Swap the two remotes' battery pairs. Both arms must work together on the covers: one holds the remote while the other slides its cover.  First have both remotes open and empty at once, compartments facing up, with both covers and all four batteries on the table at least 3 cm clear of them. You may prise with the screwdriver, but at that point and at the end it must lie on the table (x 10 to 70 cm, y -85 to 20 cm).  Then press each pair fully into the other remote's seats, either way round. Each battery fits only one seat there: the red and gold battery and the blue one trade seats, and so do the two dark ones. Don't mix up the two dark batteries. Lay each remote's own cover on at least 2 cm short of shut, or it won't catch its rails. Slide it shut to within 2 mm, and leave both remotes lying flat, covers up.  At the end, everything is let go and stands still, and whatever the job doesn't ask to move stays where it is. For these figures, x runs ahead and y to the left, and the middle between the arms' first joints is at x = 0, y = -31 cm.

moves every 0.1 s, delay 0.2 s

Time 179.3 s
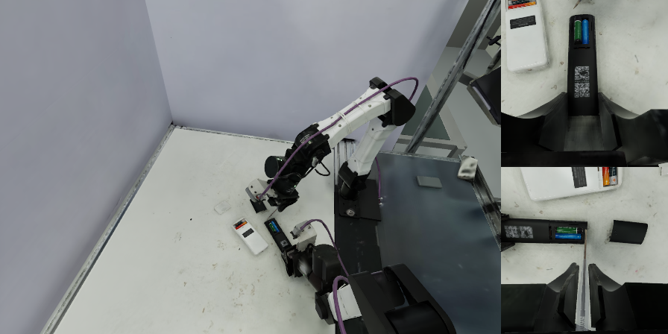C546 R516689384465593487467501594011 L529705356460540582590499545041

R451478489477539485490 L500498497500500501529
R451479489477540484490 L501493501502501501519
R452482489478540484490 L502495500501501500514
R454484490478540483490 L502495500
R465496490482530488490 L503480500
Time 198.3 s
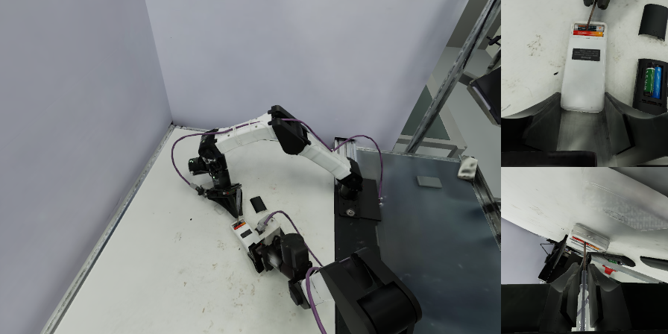C546 R489698382522573435565539565009 L504705359440539570575499566055

R500500500500500500493 L513533483487503494490
R500500500500500500493 L513533483487503494490
R507503500 L513533483487503494490
R505502501502500498493 L513533483487503494490
R505502500502500498493 L513533483487503494490
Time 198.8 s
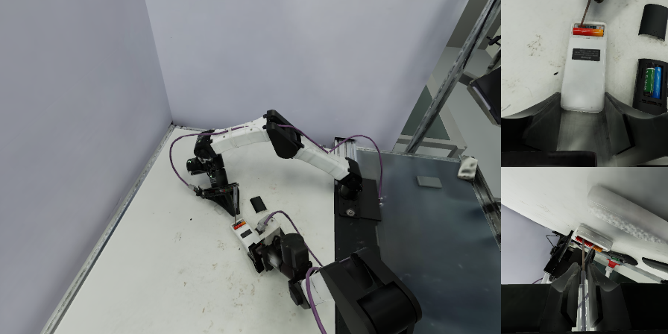C546 R487698382522569431565543563009 L504705359440539570575499566055

R506502500502500498493 L513533483487503493490
R505494506503500498493 L513533483487502493490
R504487513503500498493 L513533483487503494490
R504477513515500500493 L513533483487503494490
R503467512526500502493 L513533483487503494490
R504464512537501506493 L513533483487503494490
R504457513543501511493 L513533483487503494490
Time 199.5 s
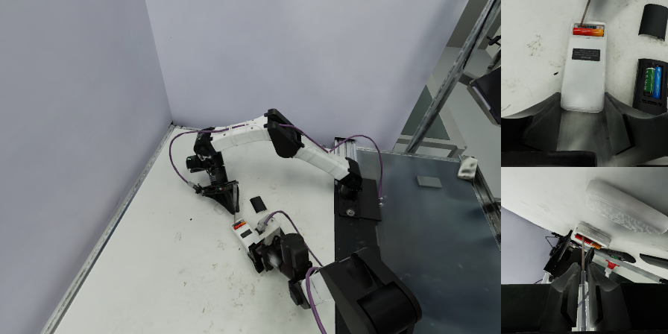C546 R486697385521574436565538566009 L504705359440539570575499566055

R501464529544502524493 L513533483487503494490
R495477549542503535493 L513533483487502493490
R490493569541503543493 L513532483487502493490
R477501579541503550493 L513533483487503494490
R464504582541502555493 L513533483487503494490
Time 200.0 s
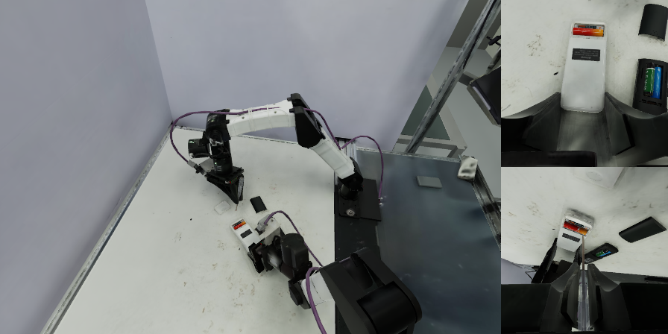C546 R492686392502597475558519579009 L504705359440539570575499566055

R458504581541500558493 L513533483487503494490
R454500581541499559493 L513533483487503494490
R452494582542499561493 L513533483487503494490
R450487583543500563493 L513533483487502493490
R452480585545500566493 L513533483487502493490
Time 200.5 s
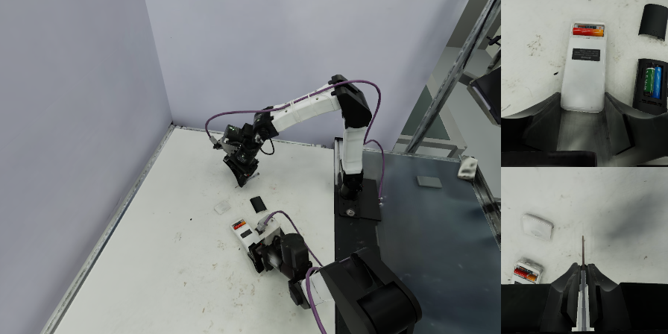C546 R490697419449585515548514587009 L504705359440539570575499566055

R456479584545500566493 L513533483487503494490
R461478585545500568493 L513533483487503494490
R468485572540501559493 L513533483487503494490
R478497560534502550493 L513533483487503494490
R488504547529502541493 L513533483487503494490
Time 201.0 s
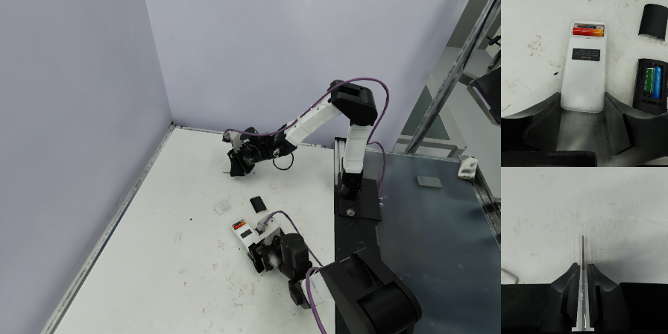C546 R479703436420552531541509591009 L504705359440539570575499566055

R493503535524502535493 L513533483487503494490
R500500500500500500493 L513533483487503493490
R500500500500500500493 L513533483487502493490
R509495496497500492493 L513533483487503494490
R509496496497500492493 L513533483487503494490
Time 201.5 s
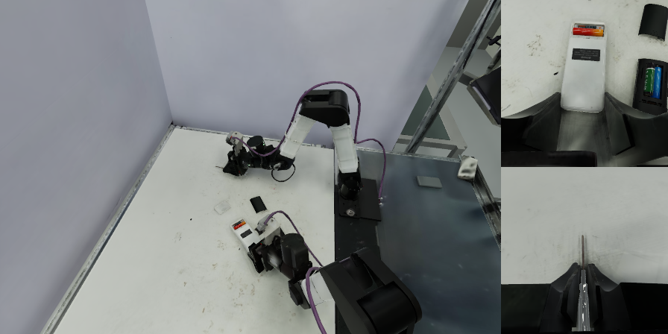C546 R475705441414536535540507591009 L504705359440539570575499566055

R506496497498500495493 L513533483487503494490
R502496498 L513533483487503494490
R501495499 L513533483487503494490
R501495499 L513533483487503493490
R501495499 L513533483487502493490
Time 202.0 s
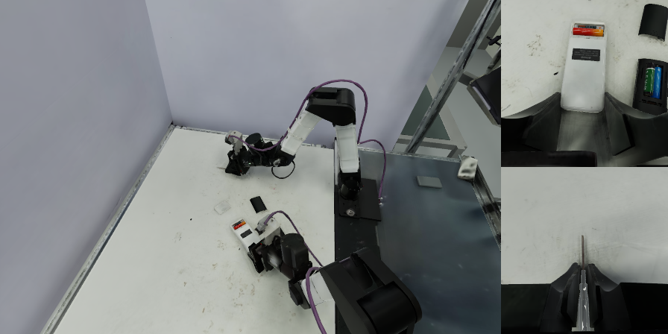C546 R477706441417543534541506591009 L504705359440539570575499566055

R501496499500501501529 L513533483487503494490
R501495499500501501529 L513533483487503494490
R501496499500500501526 L513533483487503494490
R501496500 L513533483487503494490
R501496501 L513533483487503494490
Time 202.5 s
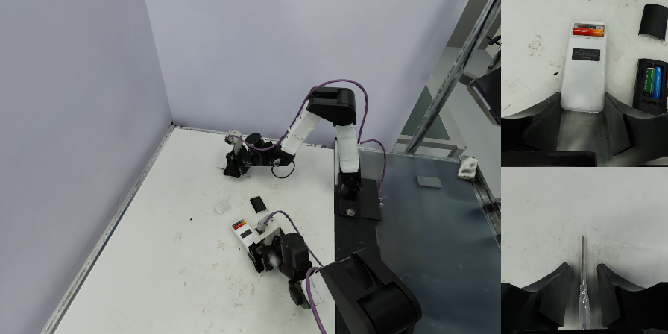C546 R477705440416544533540507591036 L504705359440539570575499566055

R501497500 L513533483487503493490
R501496500 L513533483487503493490
R501478500 L513533483487503494490
R501460500 L513533483487503494490
R495457482501494495500 L513533483487503494490
R485456464503486492500 L513533483487503494490
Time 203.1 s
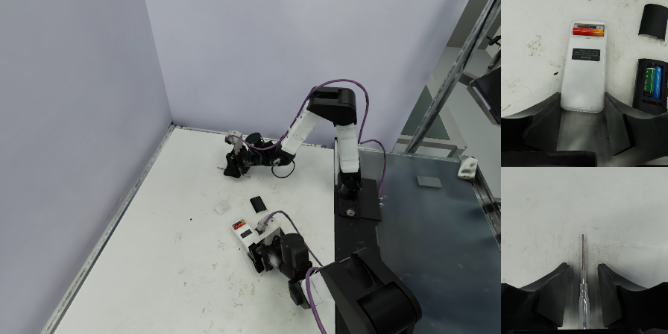C546 R478705440418547533540506591036 L504705359440539570575499566055

R482471444504477486500 L513533483487503494490
R489492428504471480500 L513533483487503493490
R502504424505468476500 L513533483487502493490
R508506425506468475500 L513532483487502494490
R513506429507468477486 L513533483487503494490
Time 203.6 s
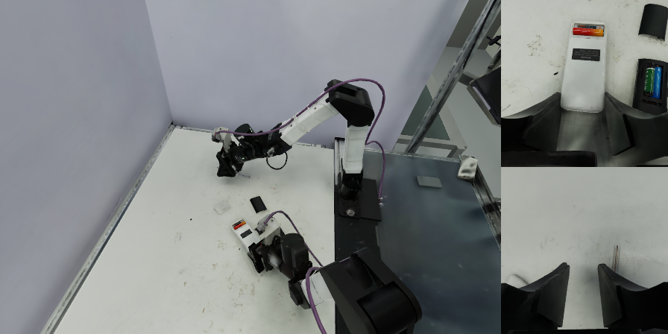C546 R472692421419557514518501598036 L504705359440539570575499566055

R517508432507468478486 L513533483487503494490
R525509433507468477488 L513533483487503494490
R531507434507467477500 L513533483487503494490
R537499434507466478500 L513533483487503494490
R543494435507465478500 L513533483487503494490
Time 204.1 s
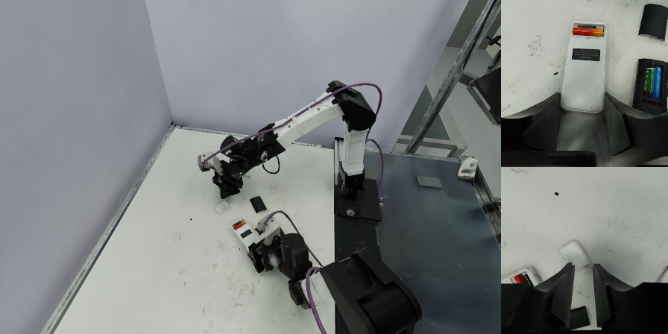C546 R478691392439578487474496597022 L504705359440539570575499566055

R539504450506471482500 L513533483487503493490
R534516464505477485500 L513533483487502493490
R523530483504486489500 L513533483487503494490
R513535493503492493500 L513533483487503494490
R505528498502495497500 L513533483487503494490
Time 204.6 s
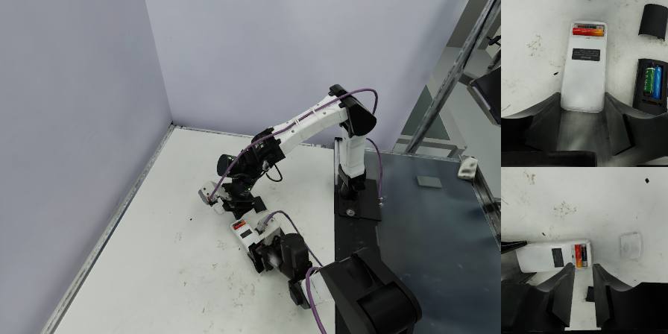C546 R489691376459588476448499585022 L504705359440539570575499566055

R503520498501496499500 L513533483487502494490
R498512496500497501500 L513533483487503494490
R496508496499497502500 L512533483487503494490
R496508496500497502500 L513533483487503494490
R496508496500497502500 L513533483487503494490
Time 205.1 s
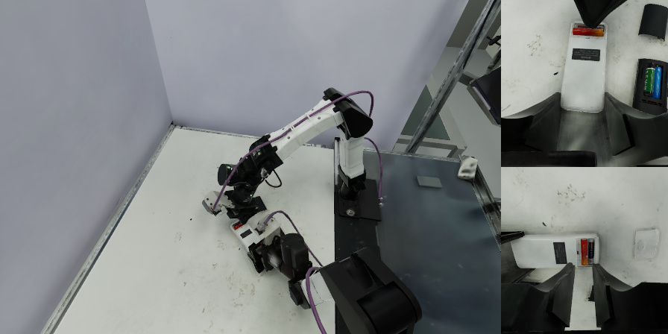C546 R491695376463590477446500584022 L504705359440539570575499566055

R496508496500497502500 L513533483487503493490
R496508496500498502500 L513533483487502493490
R496508496500498502500 L513533483487503494490
R496508496500498502500 L513533483487503494490
R496508496500498502500 L513533483487503494490
R496508496500498502500 L513533483487503494490
R498508497 L513533483487503494490
R500506498 L513533483487503493490
R500503498 L513533483487502493490
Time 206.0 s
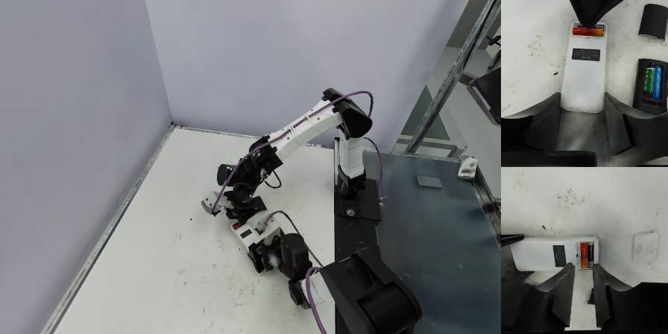C546 R490697376462590476445500584022 L504705359440539570575499566055

R499500498 L513533483487503494490
L513533483487503494490
L513533483487503494490
L513533483487503494490
R501503499 L513533483487503494490
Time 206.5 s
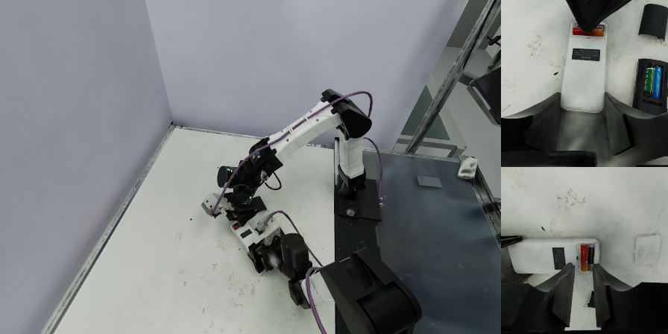C546 R490697375462589476445499583022 L504705359440539570575499566055

R502506500500499498500 L513533483487503493490
R502507500 L513533483487502493490
R503509501501500497500 L513533483487503494490
R503509501 L513533483487503494490
R502507501501500498500 L513533483487503494490
R503508501501500497500 L513533483487503494490
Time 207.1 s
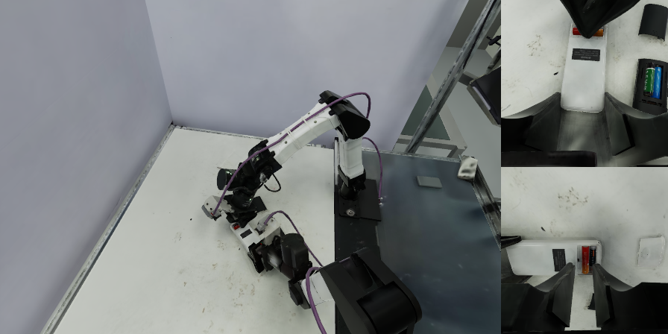C546 R490700375464590476444500583022 L504705359440539570575499566055

R503509501501500497500 L513533483487503494490
R502507501 L513533483487503494490
R502506501501500498500 L513533483487502493490
R502506501501500498500 L513533483487502493490
R502506501 L513533483487503494490
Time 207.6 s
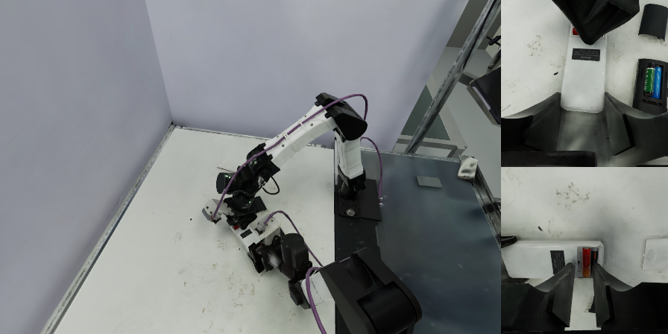C546 R491703376466591477444500583022 L504705359440539570575499566055

R503508501501500497500 L513533483487503494490
R503510501501500497500 L513533483487503494490
R500500500500500500500 L513533483487503494490
L513533483487503494490
R500499500 L513533483487503493490
R500498500 L513533483487502493490
R501497500 L513533483487503494490
R501497501 L513533483487503494490
R501495501 L513532483487503494490
R501495501 L513533483487503494490
R501494501 L513533483487503494490
R501493501 L513533483487503493490
R501492501 L513533483487503493490
R501491501 L513533483487503494490
R501490501 L513533483487503494490
R501489501 L513533483487503494490
R501489501500500500479 L513533483487503494490
R501489501500500500479 L513533483487502494490
R501489502500500500487 L513533483487503493490
